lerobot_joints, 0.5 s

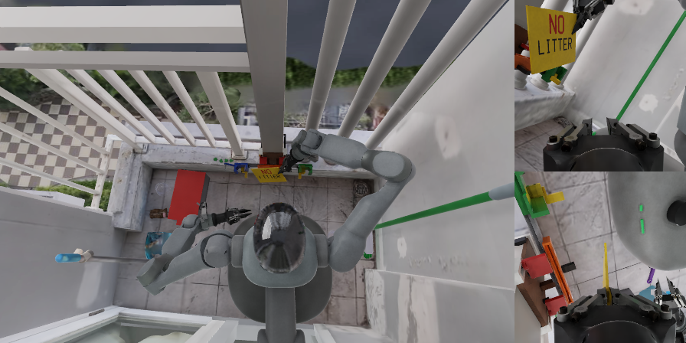R joints 61 62 -105 102 -84 33 34, 372 7 433, -21 44 -87, -94 16 31, 4. L joints 104 -35 -25 -97 -57 -14 68, 188 154 325, 24 -97 -5, -82 -23 53, 21. Camera -11 6 1834, 26 7 -96, 4 -100 -7
{"right_j1.pos": 60.6, "right_j2.pos": 61.6, "right_j3.pos": -104.7, "right_j4.pos": 102.0, "right_j5.pos": -84.2, "right_j6.pos": 32.7, "right_j7.pos": 34.4, "right_grip.pos": 4, "left_j1.pos": 103.6, "left_j2.pos": -35.2, "left_j3.pos": -25.0, "left_j4.pos": -96.7, "left_j5.pos": -57.4, "left_j6.pos": -13.6, "left_j7.pos": 68.1, "left_grip.pos": 21}

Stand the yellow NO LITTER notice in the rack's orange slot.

{"right_j1.pos": 61.9, "right_j2.pos": 53.0, "right_j3.pos": -108.6, "right_j4.pos": 102.9, "right_j5.pos": -93.9, "right_j6.pos": 15.7, "right_j7.pos": 34.5, "right_grip.pos": 0, "left_j1.pos": 103.6, "left_j2.pos": -33.9, "left_j3.pos": -24.0, "left_j4.pos": -96.6, "left_j5.pos": -58.2, "left_j6.pos": -14.8, "left_j7.pos": 67.3, "left_grip.pos": 20}
